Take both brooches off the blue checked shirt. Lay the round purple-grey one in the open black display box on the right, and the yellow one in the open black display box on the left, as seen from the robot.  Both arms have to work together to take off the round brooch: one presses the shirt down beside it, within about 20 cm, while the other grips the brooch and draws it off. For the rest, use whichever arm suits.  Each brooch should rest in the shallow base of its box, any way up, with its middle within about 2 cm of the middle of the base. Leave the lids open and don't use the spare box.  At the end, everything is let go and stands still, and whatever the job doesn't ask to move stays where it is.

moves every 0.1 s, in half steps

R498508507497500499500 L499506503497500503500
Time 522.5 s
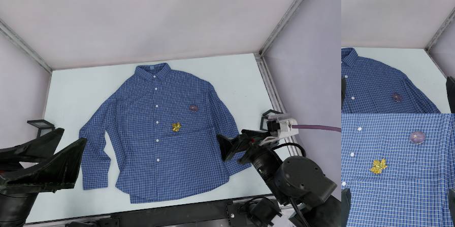C568 R543616279470534589594524523084 L448580269531484594582455465084

R495514512495500497500 L500512506494500506500
R488534529487502493500 L498530513483502514500
R484548545482504491500 L498542520475502522500
R480558556478504490500 L494548523471502528500
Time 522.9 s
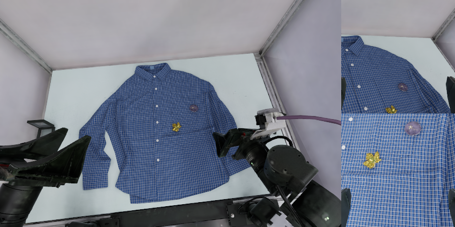C568 R542623283473544586596520520084 L448584271531494595584456470084

R478556563479504492500 L496550520470504532500
R477532555487502498500 L498542513475504529500
R473516556492502500500 L497542511475506529500
R471506563494504502500 L495542510473506529500
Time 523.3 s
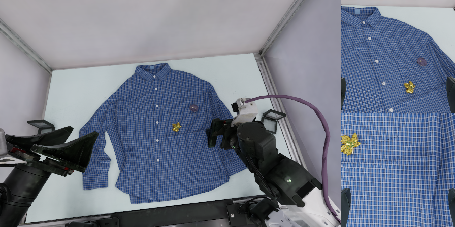C568 R540638289480560577598514515084 L447592275531513594589462475084

R471496563497504503500 L496534508479506525500
R471506570492504502495 L495538510477506526500
R471512570492504500495 L495542510475506529500
R472504565494504502500 L494530508479504525500
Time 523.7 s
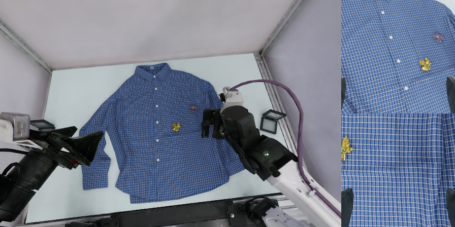C568 R537645297484569571599510512079 L447599278531530590593469478084

R471514568492506500500 L493532513479504527500
R471518570490506501500 L491538513475504529500
R474508566492506500500 L492532509479504525500
R474520566489506499500 L493530511479504527500
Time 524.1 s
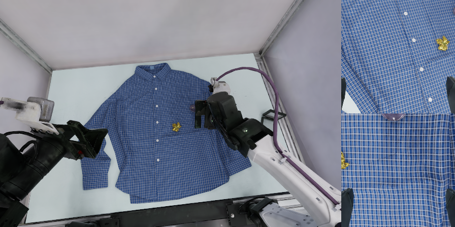C568 R534653306488575565599508509079 L446607281528546584595476481084

R477528561486506496500 L490534509477504528500
R478522557486506496500 L492528509481504527500
R480530558484506495495 L491532511479502527500
R483530553484506495495 L490532509479502527500
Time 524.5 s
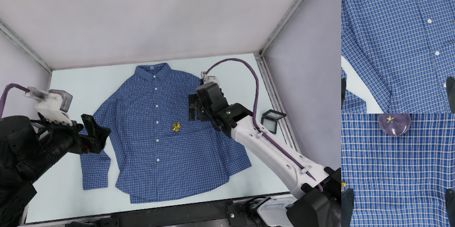C568 R530661314493582557600504507076 L446613283524559577597485482084

R484526551484506495500 L490528509480502525500
R490512536489506497500 L490516507487502519500
R494508527491506497500 L489514505489502518500
R495502525491506499500 L491508505490504516500
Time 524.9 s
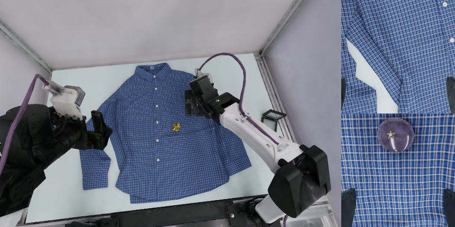C568 R529666319496586551600501506075 L445618285519569570598491483084

R492500530493506498500 L494506506492504515500
R492504530493504498500 L495508506492504515500
R496506522493504498500 L497506503493504513500
R499500517496504499500 L497500503495502512500
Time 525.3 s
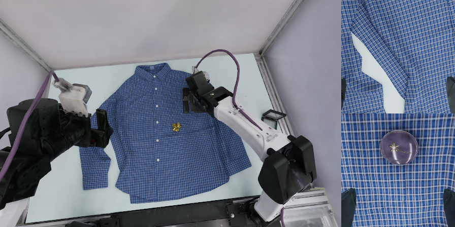C568 R527669322498588547600499505075 L444621286516574566598495482084

R497496518496504499500 L497498505497502509500
R498494520 L497498503497502509500
R494496523496504499500 L497500505495502510500
R497496518 L497498503497502509500
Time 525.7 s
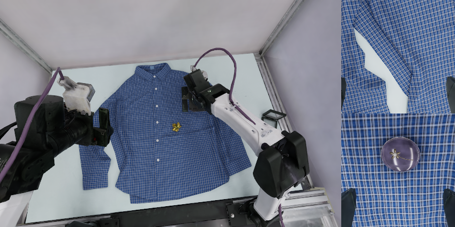C568 R527671324500589545600498504075 L444623286513576563598498482084

R500492513 L497494503500502506500
R502488508 L498492501502502506500
R500484508 L498488501
R499482511 L498488501
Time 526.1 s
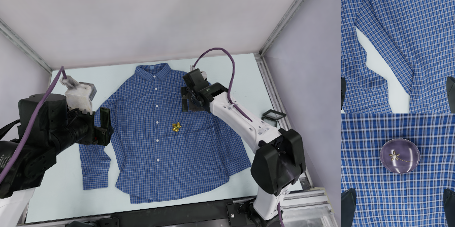C568 R527672324500590544600497504075 L444623287512577562598499482084

R499482511 L498488501
R499484511 L498490501
R501494504 L500492500
hold
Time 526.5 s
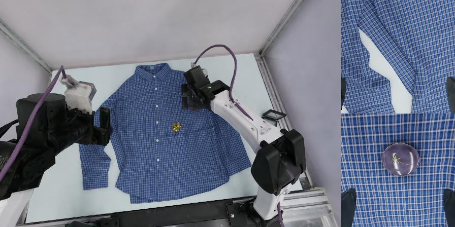C568 R527670325500589545600499503075 L444622287512577563598501481084

hold
hold
hold
hold
L510510505502502499479
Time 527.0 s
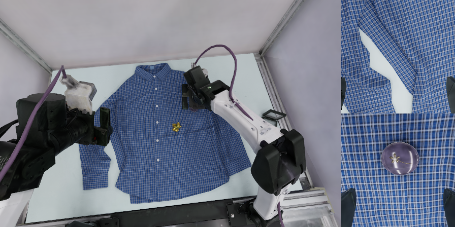C568 R527670325500589545600498503075 L444622287512577563598501481081

L518518511502504499479
L538538522503508497463
L552558532505510496478
L553566536503510497484
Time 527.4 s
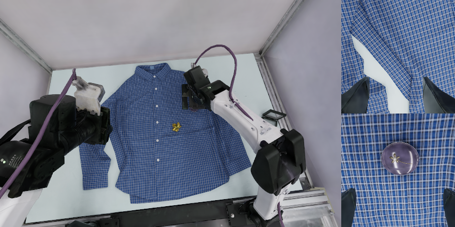C568 R527670325500589545600498503075 L449626288515576563597501476042

R500504500 L559568542505510496478
R501506502500502500500 L561564548509508495479
R501508502 L563566550511508495484
R499512504500506500494 L568570550510508493478
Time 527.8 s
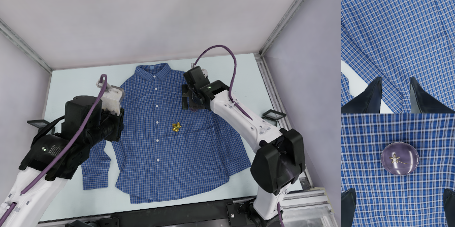C568 R527670325500590544600498502074 L458635293519575563595502469017

R500514506502508499494 L567570553510508493479
R501518510502510499500 L567568553510508493487
R502518512504512501500 L568568550510508493500
R503518516504514501500 L569566548510508493500
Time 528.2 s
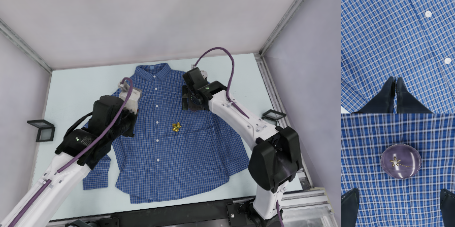C568 R527673325501590543600499499069 L468645299524573563593502463000

R503518518506516498500 L569566546512508492500
R506520519506516498493 L567568546510508493500
R508522519505516496493 L566568544510508493500
R506516521508516498494 L566568544510510493500
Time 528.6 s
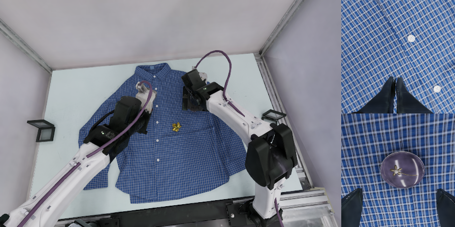C568 R526678326503591541600499493062 L478655305529571564590502457000

R507512523508516498500 L565568543510510493500
R507510523510514497500 L565568543512510490500
R507508523510514497500 L562564537510512491500
R506506521510510497500 L552564532510510493500
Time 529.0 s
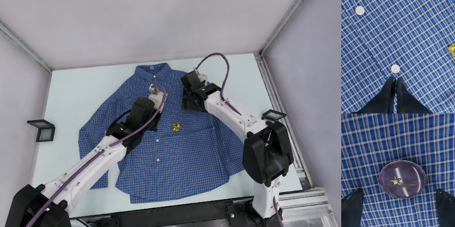C568 R526681327506591541599499488062 L486666310532570564589502454000

R508506519510508497500 L543560524508508493500
R508504519507506496500 L536552520508508493500
R509506514507506496500 L524548511506506494500
R510508512505506494500 L514544504506504494500
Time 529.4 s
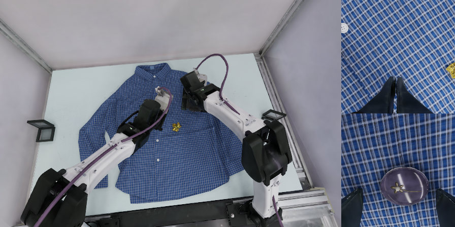C568 R526682327506591542599500487062 L490673313534567566588502452000

R510504512507504496500 L508542498503504495500
R510502512507504496500 L506538494503504495500
R510502512507504496500 L505536496
R511504509505504494500 L505532494
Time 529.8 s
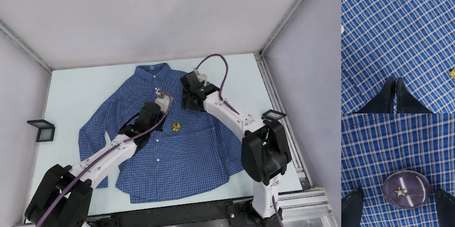C568 R526682328505590543599500487062 L491676314535566567588502452000

R513506507505504494500 L504534492
R512508505505504494500 L503534491
R512506505505504494500 L503536491
R514508504505504494500 L503532489
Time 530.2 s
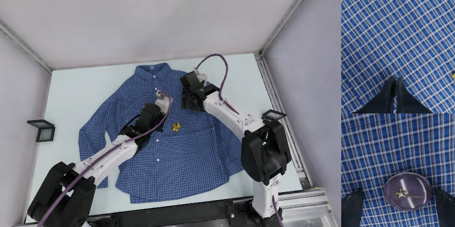C568 R526682329505590543599501487062 L491679314535565567588502452000

R513508502503504495500 L503526491
R515508502502504493500 L503520489
R513506500502504493500 L503518491
R513506500501502496500 L503520489
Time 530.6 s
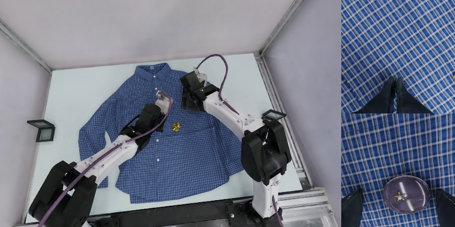C568 R526682329506589545599500486062 L491679314535565567588502452000

R510506499 L503520489
R509506495 L501518489
R507504496 L502512493
R509504495 L503504497
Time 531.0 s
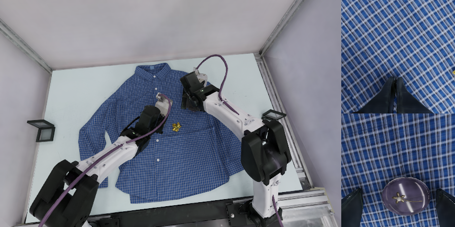C568 R526683329507589545599500486062 L491681313537565566587501451000

R507504496
R507504496
R507504496
R509504495
R509502495 L498506501
R509502495 L498510501
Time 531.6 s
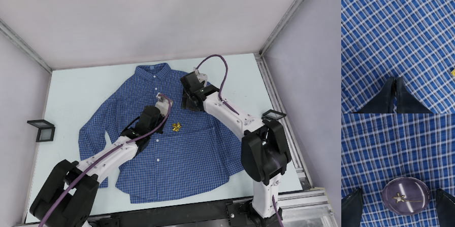C568 R526683329507589545599500486062 L491681313537565566587501450000

R507502496 L498510501
R507502496 L497510499
R507502496 L497510497
R509502495 L496510495
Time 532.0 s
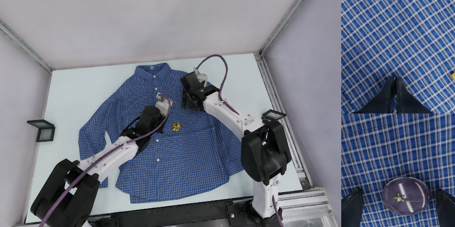C568 R526683329507589545599500486062 L492681313538564567587501450000

R507502496 L496510495
R507502496 L496510495
R509502495 L496508495
R509502495 L496508495
R507502496 L496508495
R507502496 L496508495
R509502495 L496508495
R507502496 L496508495
R507502496 L496508495
R507502496 L496508495
R509502495 L496508495
R509502495 L496508495
R507502496 L496508495
R507502496 L496508495
R509502495 L497506497
R509502495 L497506497
R507502496 L497506497
R507502496 L497506497
R509502495 L497506497
R509502495 L497506497
R507502496 L497506497
R507502496499500496465 L497506497
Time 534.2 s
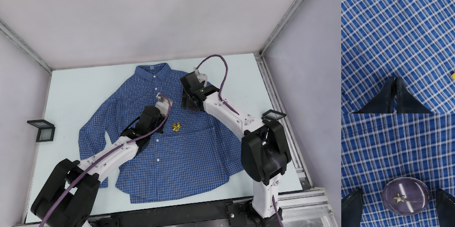C568 R526683330507589545599500485058 L492682313538564567587501450000

R509502495499500496465 L497506497
R508504493497500497474 L497506497
R504504492495500497488 L497506497
R504504492495500497488 L497506497
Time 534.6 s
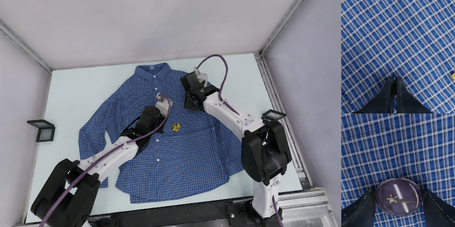C568 R527683330508588546599499485040 L492682313538564567587501450000

R504504492496500499488 L497506497
R504498492 L497506497
R504492492 L497506497
R506476492 L497506497
R508458491 L497506497
R531442484 L497506497
R550424480497502499490 L497506497
R570416476503504501490 L497506497
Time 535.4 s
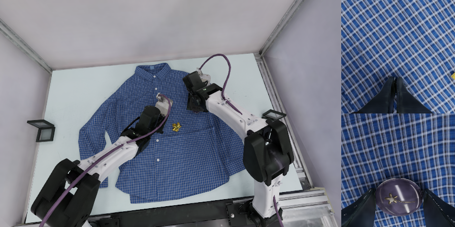C568 R532682327512591541598495483040 L492682313538564567587501450000

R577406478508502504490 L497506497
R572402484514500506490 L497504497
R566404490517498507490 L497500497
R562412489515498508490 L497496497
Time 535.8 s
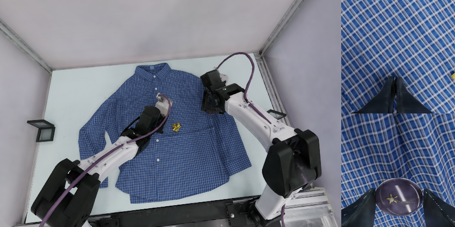C568 R547674322515590540597493478040 L492682313538564567587501450000

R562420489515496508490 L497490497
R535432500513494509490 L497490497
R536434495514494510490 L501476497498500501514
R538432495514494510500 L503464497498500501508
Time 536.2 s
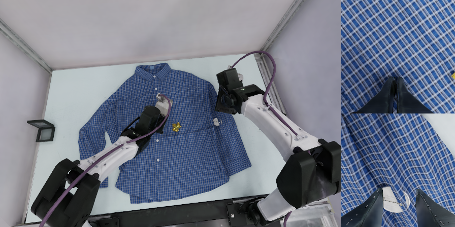C568 R558669319517590540597493476027 L491682313537565566587501450005

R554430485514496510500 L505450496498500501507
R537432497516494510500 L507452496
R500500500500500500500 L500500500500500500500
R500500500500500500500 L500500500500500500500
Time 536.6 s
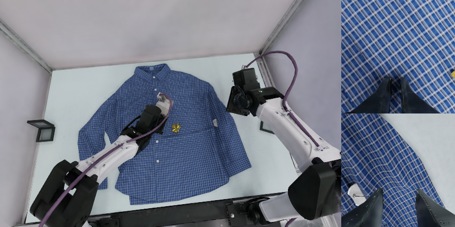C568 R566665317518590541596493473027 L491682312536568564587501450006

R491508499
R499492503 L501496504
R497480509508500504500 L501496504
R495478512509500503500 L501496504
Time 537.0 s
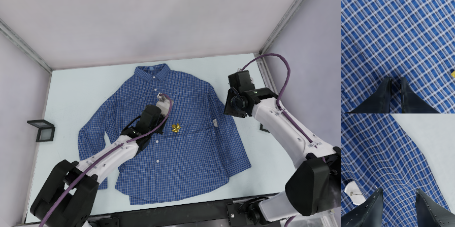C568 R565668315518591537596491474027 L491682312536568564587501450006

R493478513509500503500 L501496504
R493478513508500504500 L501496504
R493478513508500504500 L501496504
R488480510509498503500 L501490504
R484484509511498503500 L501482504
R473488502514496506513 L505466503
R465496496517496507513 L507448502
R453502489519494507521 L529438506500504500494
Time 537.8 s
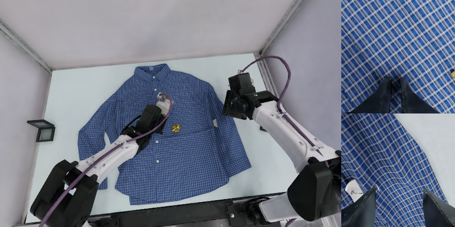C568 R564669314517590540596493474041 L491682311535569563587501450004

R443504492521492508512 L553430509498508501494
R445504498521492508519 L583430516500512500500
R453502504521496508512 L605432528503514497500
R461500508521498506508 L607436534507514496500
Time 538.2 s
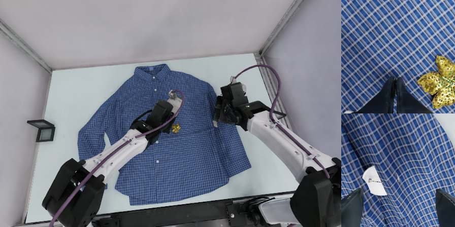C568 R558671310513588545598496478062 L500680310535576554583501444000

R468504510519498507505 L603444535507512496500
R472506511516498505505 L597444535508512493500
R476506511516498504500 L587442538510510491500
R483504512514500504500 L571452534512508490500
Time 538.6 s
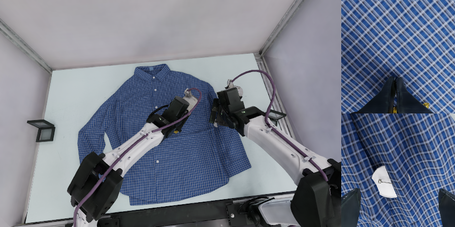C568 R555674310512587549598498479066 L511682311536580548579502439000

R485502513511500503500 L556460531513504488500
R487498512509500503500 L544464528513504488500
R490494514509500503500 L537472526513502488500
R491494511509500501500 L535478525515502487500
